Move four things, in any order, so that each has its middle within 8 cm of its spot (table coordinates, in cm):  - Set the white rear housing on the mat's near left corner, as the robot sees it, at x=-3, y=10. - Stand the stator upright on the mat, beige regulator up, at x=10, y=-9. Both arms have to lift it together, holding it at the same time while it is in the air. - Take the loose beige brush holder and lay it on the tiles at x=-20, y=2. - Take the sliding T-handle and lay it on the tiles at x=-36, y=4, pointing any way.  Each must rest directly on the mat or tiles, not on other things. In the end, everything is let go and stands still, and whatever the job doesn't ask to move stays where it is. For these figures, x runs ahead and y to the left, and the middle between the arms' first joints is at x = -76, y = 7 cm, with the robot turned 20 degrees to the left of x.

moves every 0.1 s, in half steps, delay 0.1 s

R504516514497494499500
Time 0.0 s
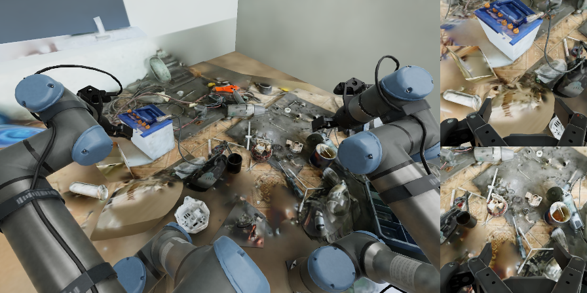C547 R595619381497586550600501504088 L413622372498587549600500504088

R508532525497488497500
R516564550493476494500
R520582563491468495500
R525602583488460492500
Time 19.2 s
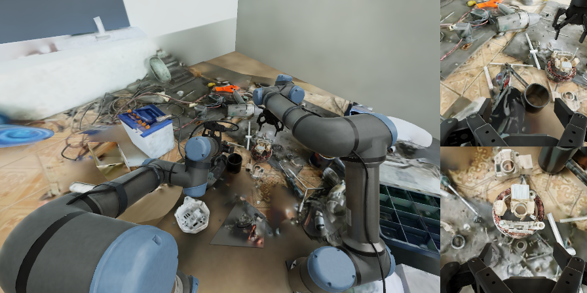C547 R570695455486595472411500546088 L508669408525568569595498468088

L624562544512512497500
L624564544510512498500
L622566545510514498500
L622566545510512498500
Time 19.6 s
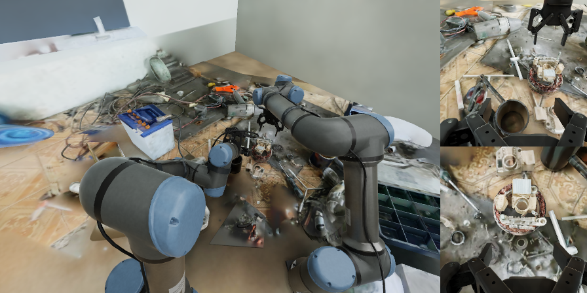C547 R571696455486595472411501546088 L531680416532562572592499460088

L615568541510510498500
L609568539507508497500
L583560528504506498500
L563550522
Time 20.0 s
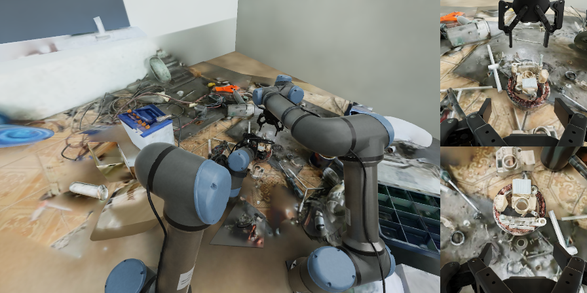C547 R571696455486595472411501546088 L551692423537558573589500455088

L530528509
L513512505
hold
hold
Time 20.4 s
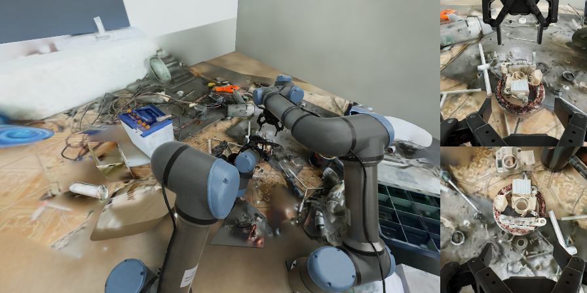C547 R571696455486595472411501546088 L555695425537558573589500454088

R497516493 L502516506502502499500
R492532486 L507532512
R488542477501502502500 L511546521
R487542473 L513546527
R485530469 L514532529
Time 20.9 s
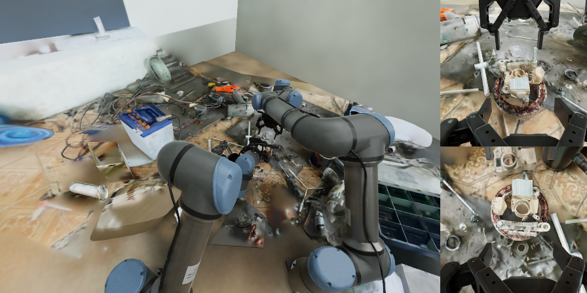C547 R569702451485595473412500547088 L557702428538557573589500454088

R483516470 L514518529
R484506472 L513508527
R486504476 L513510525
R491504484 L507506517
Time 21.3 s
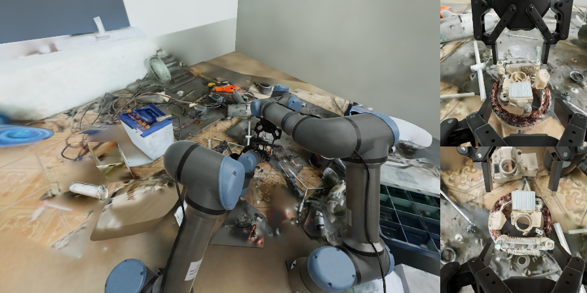C547 R566705446486595473412500547088 L559704433538557573589500454088

R496500495 L503504507
R500500500500500500460 L499502503498502501460
R500500500500500500460 L501502502498502501460
R499500498500500500460 L499500503500500500460
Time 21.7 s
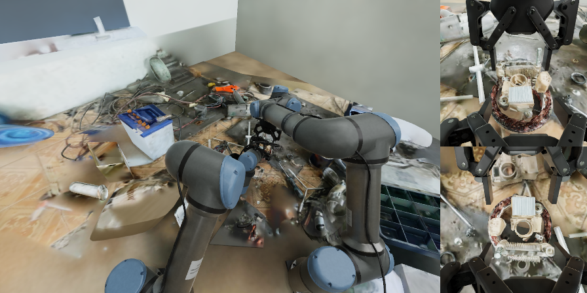C547 R566705445486595473412500547083 L560705434539558572588500453083

R499500498498500501460 L500500500500500500460
R499500498498500501460 L500500500500500500460
R499500498498500501460 L500500500500500500460
hold
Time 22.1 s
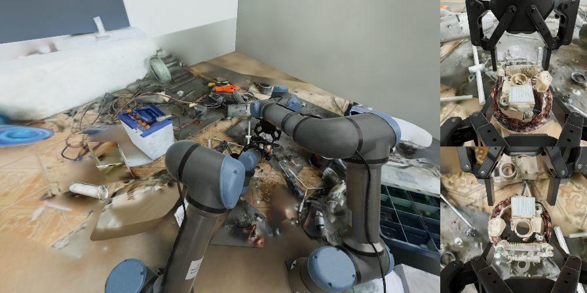C547 R566704445485595473412500547083 L560705434539558572588500453083

hold
R503486501 L503482503
R508468503 L507466506
R533448521500502500490 L533444523502502499490
R556438535500506500490 L555432538502504499490
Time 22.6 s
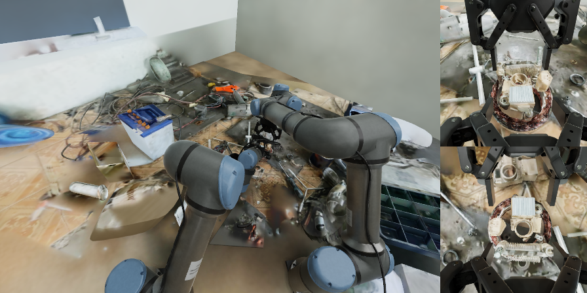C547 R568700446485595473412500547083 L561701435539558572588500453083

R583450550500516500490 L578444557502516499490
R594472554498526501490 L584464563500524500490
R602488559500534500490 L591482568502534499490
R600494558500536500490 L588488567500534500490
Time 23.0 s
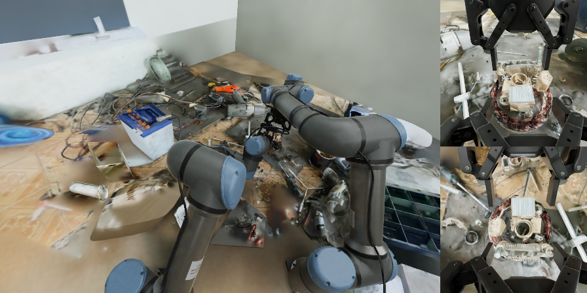C547 R584692456482595475419500558083 L577693446548558566581500441083

R599500556500536500490 L588494567502536499490
R598504555498536501490 L588498567500536500490
R598508555498536501490 L588502567502536499490
R598512555498536501490 L588506567500536500490
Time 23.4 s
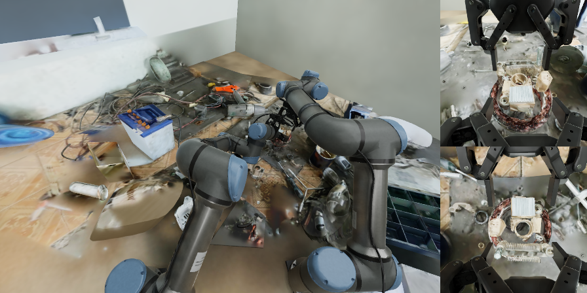C547 R603692467477595480435500576083 L593693458562558553565500424083

R588526550498526501490 L584522561502528499490
R580540547498520501490 L576534553500520500490
R552548531500508500490 L551542535500508500490
R531546517 L532538519
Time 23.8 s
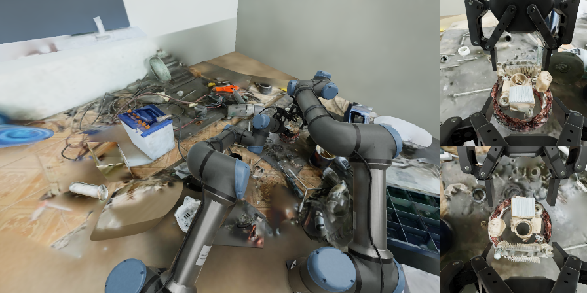C547 R617698476474595483446500584083 L606699468569558544554500416083

R509528505 L511522506
R503514501 L505508502
L502496499
L502496499
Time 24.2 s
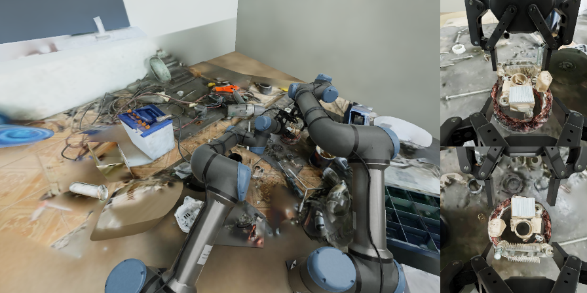C547 R619701476474595484446500584083 L608702469568558544554500416083

L502496499
L502496499
L502496499
L502496499
L502496499
L502496499
L502496499
L502496499
L502496499
R500508500 L502500499
R500514500 L502506499
R500518500 L502510499
R499518498 L502512499
R499512498498500501514 L502508499502500499514
R499510498498500501505 L502504499502500499505
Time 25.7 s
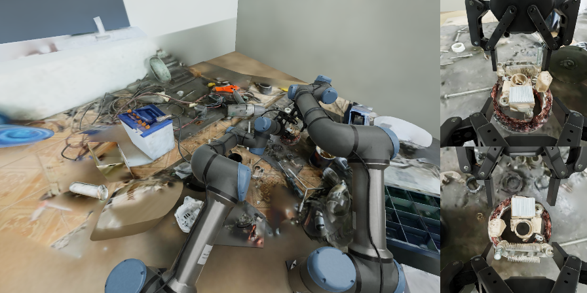C547 R619703476474595484446500584083 L608704469568558544554500416083

R499504498498500501505 L502500499502500499505
R502504499
R502504499
R502504499
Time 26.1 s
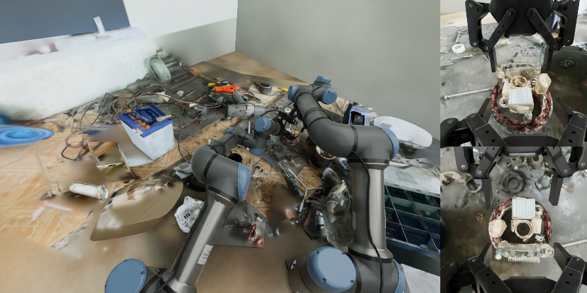C547 R618704476474595483446500584088 L608704469569557545554500416087

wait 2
R501482502 L485490491
R500460500 L470478480
R498420501 L439458462
R497392499 L419446451
R450392504509478496494 L396444437500498500500
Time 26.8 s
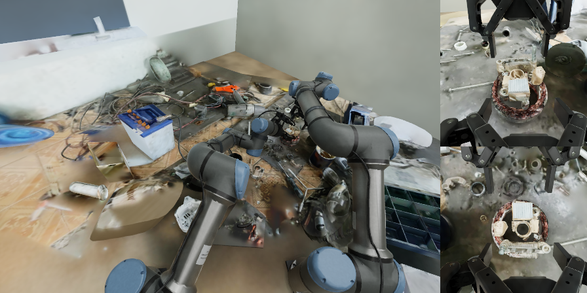C547 R618693476474595482446501584088 L599700463568558544554500416088

R402418504516458491494 L387446430
R361456503521440487487 L378448425
R357478505521440487492 L378448425500498500500
R350492504521438487486 L378448425
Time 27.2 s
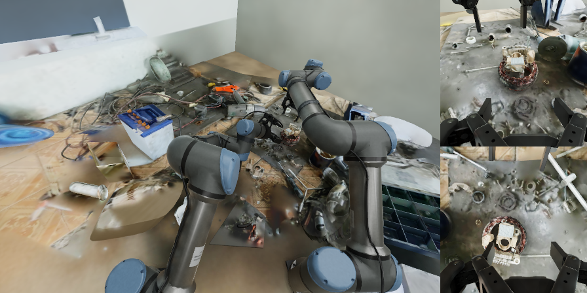C547 R598683477485598486422497563074 L577692449568558545555500417088

R350492504522438486493 L380448424501496502500
R354508504521442487488 L380450424
R359524504519446488494 L380450424501498502500
R374562504513460490492 L378450425500498500500
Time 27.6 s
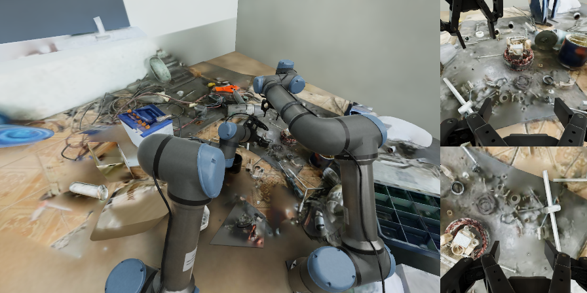C547 R571686478497600496404498529062 L555684434566559546557500418088

R388584501510472494500 L380450424
R416604502506488498500 L380452424500496500500
R431608500 L380452424
R455588501 L379452422499496503500
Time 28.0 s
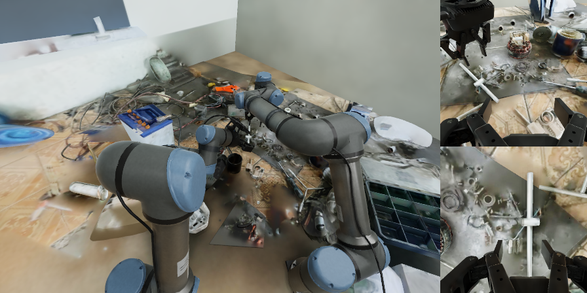C547 R554703478500600500402500517059 L533676420565560547558500419088

R465564499 L379452422
R485530500 L379454422500494504500
R491512499 L379458422500492504500
L381462417498484510488
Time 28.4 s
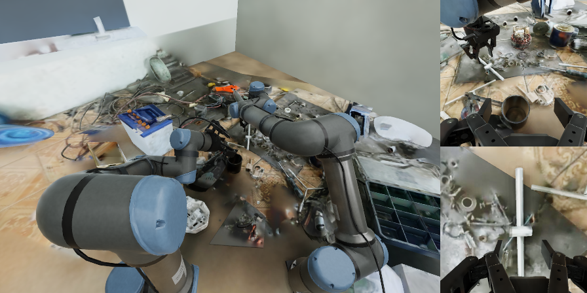C547 R549711478500600500402500517059 L511668405562562548561501421088

L382466413494480511488
L385476405491464521468
L386486402487454527480
L406502405485438537460
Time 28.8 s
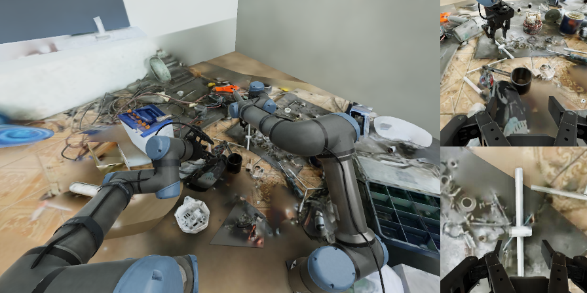C547 R549711478500600500402500517059 L489664388543571555575505434059

L424514410483432542467
L444542422483432542460
L449562428483436537464
L471570456489460522475
